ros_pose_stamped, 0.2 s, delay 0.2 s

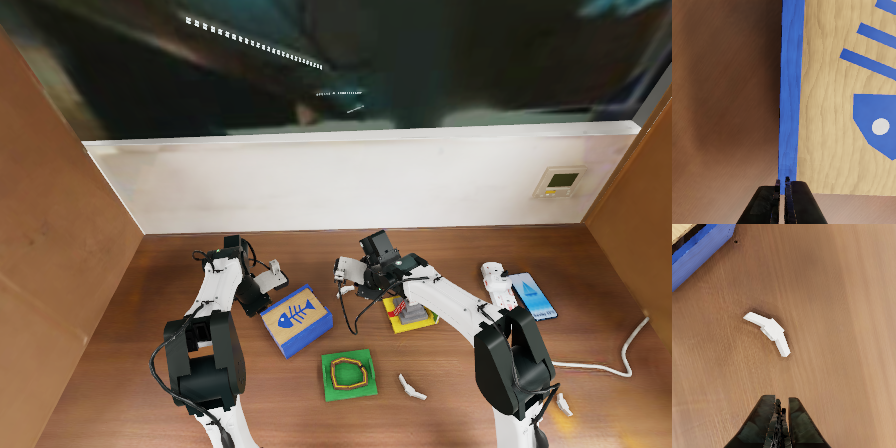R 446 30 139, 45 36 -82, 89 -21 40, 0. L 393 292 101, 12 -16 -98, -80 -60 0, 0. Camera -49 68 882, 69 2 -72, 0 -100 -3
right_pose: {position: {x: 0.4458, y: 0.0298, z: 0.1388}, orientation: {x: 0.718, y: 0.627, z: 0.303, w: 0.012}}
right_gripper: {position: 0.0000}
left_pose: {position: {x: 0.3926, y: 0.2917, z: 0.1013}, orientation: {x: 0.888, y: -0.448, z: 0.091, w: 0.045}}
left_gripper: {position: 0.0000}

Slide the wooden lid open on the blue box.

right_pose: {position: {x: 0.4556, y: 0.0979, z: 0.1100}, orientation: {x: 0.569, y: 0.759, z: 0.317, w: 0.018}}
left_pose: {position: {x: 0.3928, y: 0.2917, z: 0.1014}, orientation: {x: 0.888, y: -0.448, z: 0.091, w: 0.044}}
